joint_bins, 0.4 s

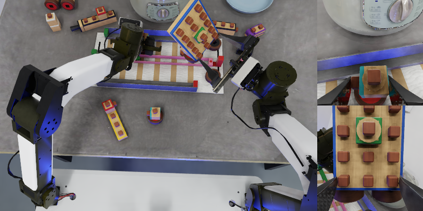R joints 5 78 35 46 -43 -21, 371 -148 237, 65 76 -1, 70 -59 39, 77. L joints -30 122 83 1 -14 -11, 518 54 62, 76 -17 -63, -21 -98 2, 43. Camera -2 -28 795, 35 2 -94, 3 -100 -1

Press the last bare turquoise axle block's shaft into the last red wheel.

128 128 128 128 128 128 105 128 129 129 126 128 128 0
